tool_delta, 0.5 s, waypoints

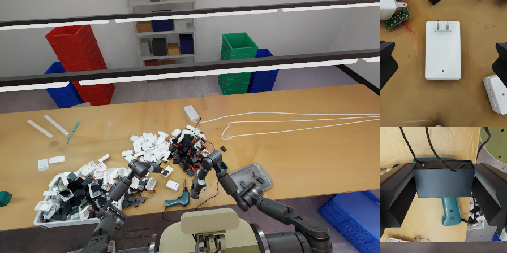R -12 1125 484, -23 97 -2, 7 0 -100, 47. L -225 1149 674, 34 85 41, 76 0 -65, 76. Camera 1245, -2 73 69, 100 3 0

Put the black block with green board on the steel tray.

R671438491491502483456 L500500500500500500501
